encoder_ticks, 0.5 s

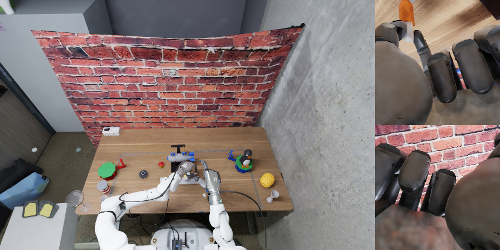R joints -89 -22 -12 -147 -52 -16 -7, 455 -101 334, 72 47 -51, -70 49 -52, 72, tips -77 -123 230, -72 -211 230, -30 -140 134, -6 -137 140, 10 -146 127. L joints 5 35 83 -109 14 42 -2, 540 -100 99, -2 -33 -94, 100 -6 0, 10, tips -53 160 214, -54 179 215, -28 153 120, -7 157 116, 12 162 110. Camera -71 -41 1339, 65 0 -76, -2 -100 -1
1038,1800,1914,371,1452,1866,1964,72,-77,-123,230,-72,-211,230,-30,-140,134,-6,-137,140,10,-146,127,2105,2441,2996,805,2205,2528,2025,10,-53,160,214,-54,179,215,-28,153,120,-7,157,116,12,162,110

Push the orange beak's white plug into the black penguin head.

1038,1800,1914,371,1452,1866,1964,75,-77,-123,230,-71,-211,230,-30,-139,134,-6,-137,139,10,-146,127,2101,2443,2993,800,2205,2529,2024,0,-53,160,214,-54,179,215,-28,153,120,-7,157,116,12,162,110
